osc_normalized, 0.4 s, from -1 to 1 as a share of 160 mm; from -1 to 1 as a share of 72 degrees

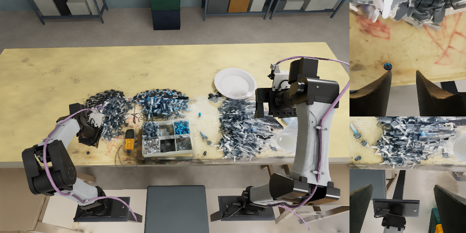R 276 -353 315, 46 2 -89, 1 -100 -1, 87. L 280 402 57, 21 3 -98, -25 -97 -8, 35. Camera -86 -16 895, 53 1 -85, -1 -100 -2

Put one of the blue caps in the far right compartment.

[0.000, 0.000, 0.000, 0.000, 0.000, 0.000, -1.00, -0.012, 0.171, -0.023, 0.000, 0.000, 0.048, 0.19]
